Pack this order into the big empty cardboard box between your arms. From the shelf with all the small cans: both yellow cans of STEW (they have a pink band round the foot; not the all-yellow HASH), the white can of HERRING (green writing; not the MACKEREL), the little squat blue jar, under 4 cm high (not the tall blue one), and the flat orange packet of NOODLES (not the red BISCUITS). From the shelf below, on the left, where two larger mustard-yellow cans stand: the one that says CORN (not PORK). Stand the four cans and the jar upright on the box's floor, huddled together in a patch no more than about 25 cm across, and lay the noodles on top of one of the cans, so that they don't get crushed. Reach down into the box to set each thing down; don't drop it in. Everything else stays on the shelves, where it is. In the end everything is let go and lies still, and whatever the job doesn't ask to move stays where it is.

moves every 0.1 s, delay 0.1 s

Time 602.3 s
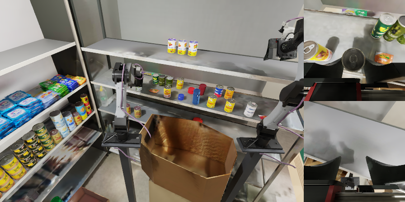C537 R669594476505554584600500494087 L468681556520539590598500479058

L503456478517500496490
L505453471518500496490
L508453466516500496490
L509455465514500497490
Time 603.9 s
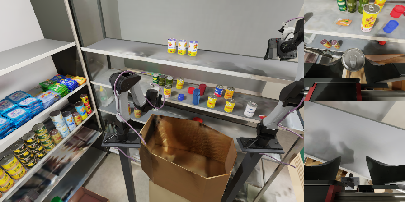C537 R669594476505554584600500494087 L504689493521537590597503476058

L519552470498485497490
L518551479500485495490
L513553487500486494490
L509557490500488495490
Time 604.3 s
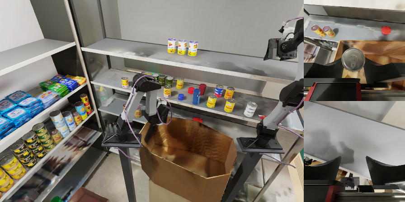C537 R669594476505554584600500494087 L513713480514546588598507481058

L506560495500489495490
L506562499501491496490
L506566504501492496490
L504569507501493497490
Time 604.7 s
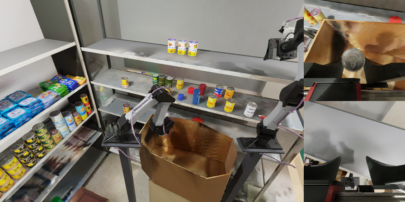C537 R669594476505554584600500494087 L517738477508549587599505488058

L502572511501493498490
L502573513501494498490
L501573514502495498490
L500572515502495498490
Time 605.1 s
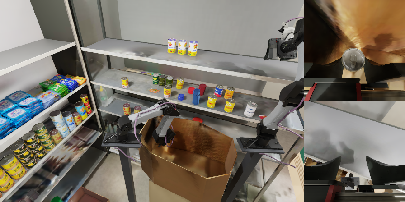C537 R669594476505554584600500494087 L520766478506551586599504491058

L497564513502495499490
L496557511501496499490
L496544510501497500490
L496535509501497500490
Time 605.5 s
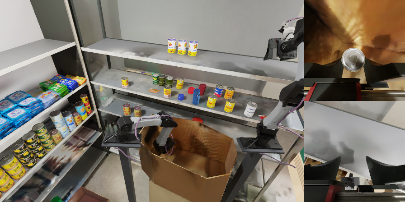C537 R669594476505554584600500494087 L521791480505550586600503492058

L495525508502497500490
L496519508502497500490
L495514507501497500490
L495511507501497501490
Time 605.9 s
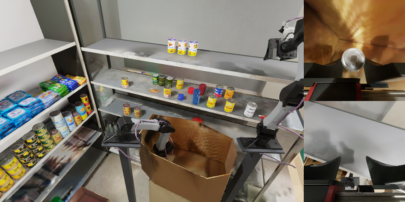C537 R669594476505554584600500494087 L521802480505550586600502493058

L497508507
L499506506502498500490
L498501506
L496498505
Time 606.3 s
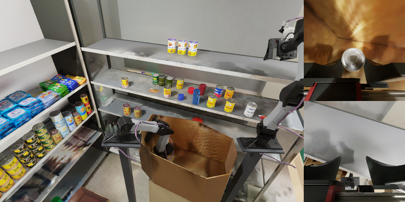C537 R669594476505554584600500494087 L521806481505550586600502493058

L496497505
L496497505
L495497505
L495497504
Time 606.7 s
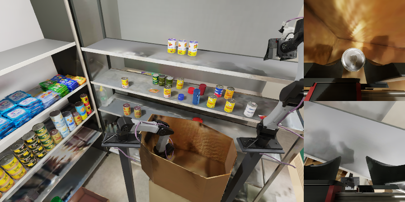C537 R669594476505554584600500494087 L522806481506550586600502493058

L495497504
L495497504
L495497504
L495497504
L495497504
L495497504
L495497504
L496497503
L497497502
L500497501
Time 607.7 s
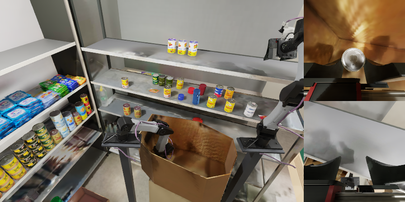C537 R669594476505554584600500494087 L520806481504550587600502494058

L502498501
L503498502
L503497502
L503498502
L503498501
L504498501
L504498501
L504498501
L504498501
L503496502500500499529
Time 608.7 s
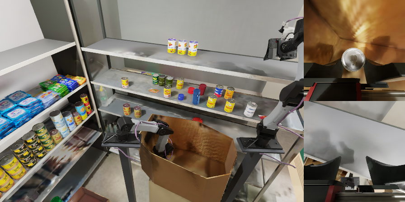C537 R669594476505554584600500494087 L519806481503549587600503495058

L503494502500500500529
L503494502500500500526
L506495502
L519484509500501497500
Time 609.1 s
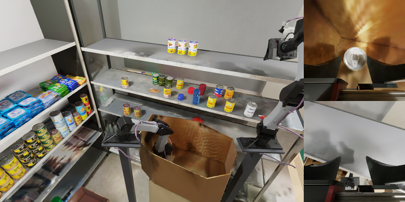C537 R669594476505554584600500494087 L518806481502549587600504496086

L529474515501501496500
L529465515501502495500
L524460511500502496500
L514457504499502498500
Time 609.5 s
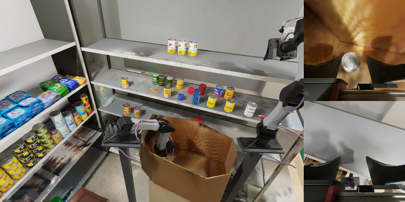C537 R669594476505554584600500494087 L521799484502547588600502496086

L508455498499503499500
L507441495499503498500
L507430493499504498500
L510419494499504497500
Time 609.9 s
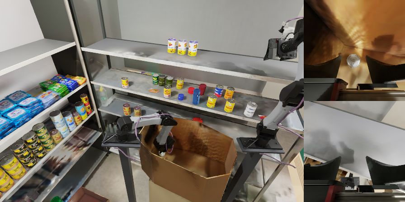C537 R669594476505554584600500494087 L519783483501548588600504496086

L512415494500505496500
L513415494500506496500
L513418494499507497500
L511421496499509498500
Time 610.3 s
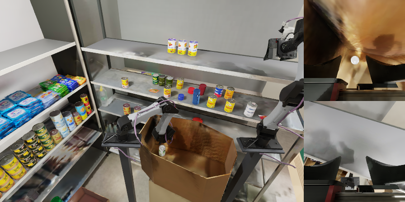C537 R669594476505554584600500494087 L518755482503547588600502496086

L509424498498510499500
L504430499497512500500
L501433500497514500500
L498437503497514501500
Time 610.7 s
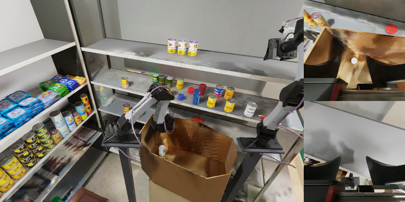C537 R669594476505554584600500494087 L519728483509545589600500490086

L498441502496515502500
L499444502496516501500
L500444503497516500500
L503439508498517499500
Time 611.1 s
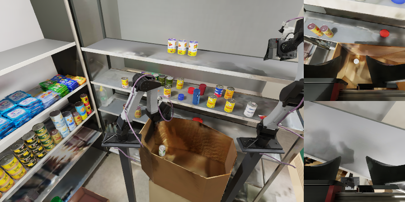C537 R669594476505554584600500494087 L515707486515546587598502483086

L507432513499518498500
L512430523500518497500
L519429534500518496500
L528450542499517497500
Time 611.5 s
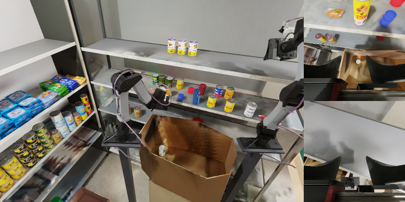C537 R669594476505554584600500494087 L511687492521548585597503475086

L532471544498516499500
L533490537497514500500
L529502530496512501500
L524504520496510500500
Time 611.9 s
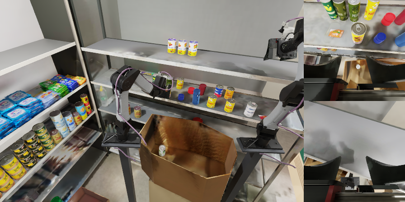C537 R669594476505554584600500494087 L516677508526548584595502469086

L520503514497508499500
L515502506497507499500
L513502502497507499500
L512500500498506499500
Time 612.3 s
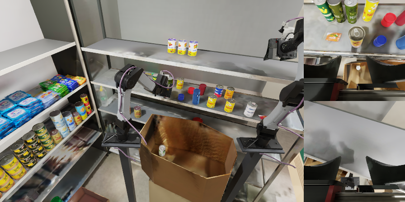C537 R669594476505554584600500494087 L519678513528549582594503466086

L512500500498506498500
L511501500498506498500
L511501500498506498500
L511501500498506499500
L511501500498505499500
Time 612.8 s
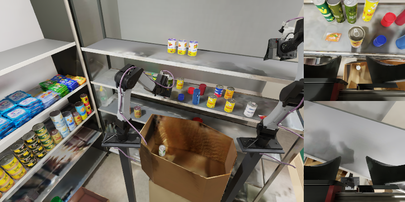C537 R669594476505554584600500494087 L519678513529549582594503466086

L511501500498505498500
L511500500498505498500
L512500499498506498500
L512500500498506498500
L512500500498506498500
L511500500498505498500
L511500500498505498500
L511500500498505498500
L511500500498505498500
L511500500498505498500
L509500499498505498500
L508500499498504499500
L508500499498504499500
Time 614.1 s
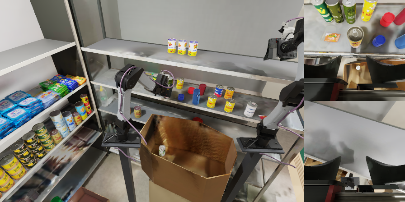C537 R669594476505554584600500494087 L520678513530550582593502464086

L507500500499504499500
L508500500499504499500
L507500499499504499500
L507500500499503499500
L509502505499503499500
L511504510499503499500
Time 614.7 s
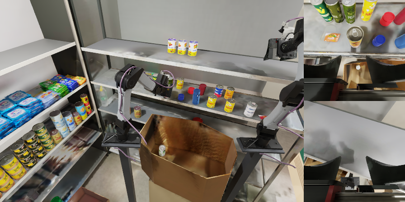C537 R669594476505554584600500494087 L520678513530550581593503464086

L514507520499504499500
L516509528499504498500
L519509533499504498500
L521509533499504498500
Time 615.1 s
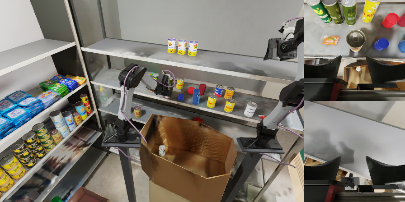C537 R669594476505554584600500494087 L522681520529551581594503465086

L521506528500505498500
L518506523499505499500
L515504516499505499500
L513501512499504499500
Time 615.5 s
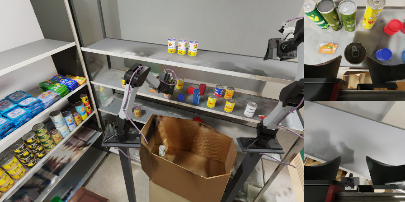C537 R669594476505554584600500494087 L527683530530550581593502464086

L510501506499504499500
L508501502499504499500
L506503500499504499500
L506503500498504499500
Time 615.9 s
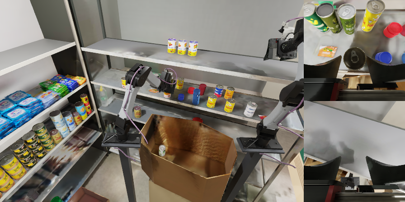C537 R669594476505554584600500494087 L528683532530550581593502464086

L506503500498504499500
L506503500499504499500
L507503499499503499500
L507503499499503499500
L507503499498503499500
L507503499498504499500
L507503499499504499500
L507503499499504499500
L507503499499503499500
L507503499498503499500
L507503499498503499500
L507503499499504499500
L507503499499504499500
L507503499498503499500
L507503499498503499500
L507503499499503499500
L507503499499503499500
L507503499498503499500
L507503499498504499500
L507503499499504499500
L507503499499504499500
L507503499499503499460
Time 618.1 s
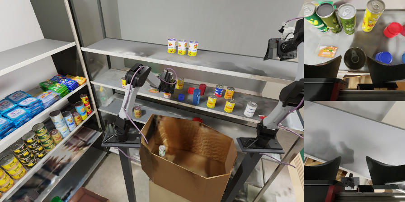C537 R669594476505554584600500494087 L528683532530550581593502464086

L507503499498503499460
L507503499498503499460
L506503499499503499460
L506503499499503499460
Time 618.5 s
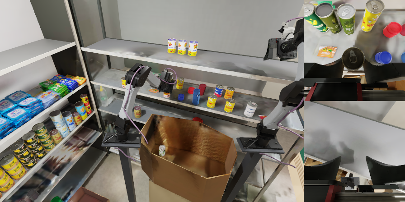C537 R669594476505554584600500494087 L528683532531550581593502463057

L506503499499503499460
L507487498502503497490
L507471497506503495490
L508471496509503494490
L509470495512503493490
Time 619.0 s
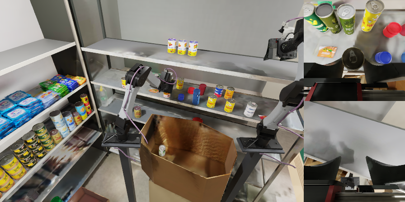C537 R669594476505554584600500494087 L528683532531549581593501463057

L507468494513503493490
L506467494513502493490
L506466491513502493490
L507465488513502493490
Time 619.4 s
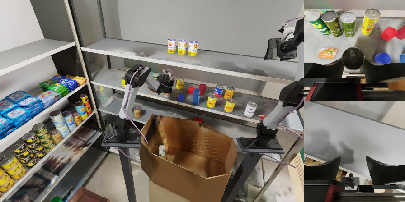C537 R669594476505554584600500494087 L527681532533538586593500464057

L507465483513502494490
L507465480514502494490
L505461472514502494490
L503459465514502494490
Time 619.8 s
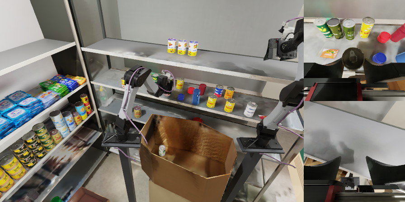C537 R669594476505554584600500494087 L527677528534527590593500464057

L503458462511501495490
L503459463509501495490
L502465457505500496490
L500471451503499497490
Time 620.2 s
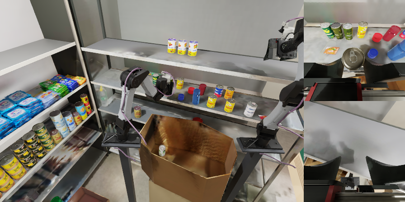C537 R669594476505554584600500494087 L526670517535519592593501464057

L501486441499498498490
L501499435496498498490
L502527437492496500490
L502548442491495501490
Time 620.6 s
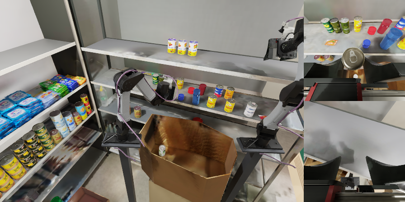C537 R669594476505554584600500494087 L527671498534524591593504464057

L504561451490494501490
L504571457489493501490
L510570465491493499490
L518565471493493495490
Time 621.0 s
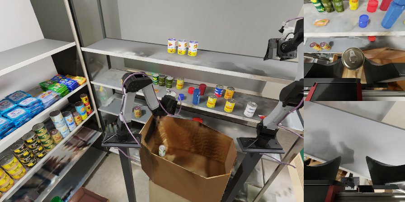C537 R669594476505554584600500494087 L529692481530536588594507466057

L520566478493493495490
L525564484494493494490
L525566489495493494490
L523570491495494495490
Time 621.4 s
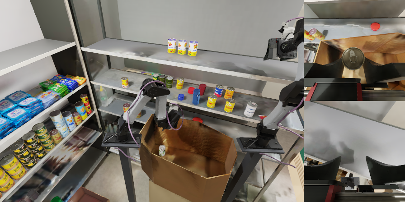C537 R669594476505554584600500494087 L533718474523545586595508470057

L521572493495495495490
L521572495496495495490
L521572496497496495490
L519573496498497495490
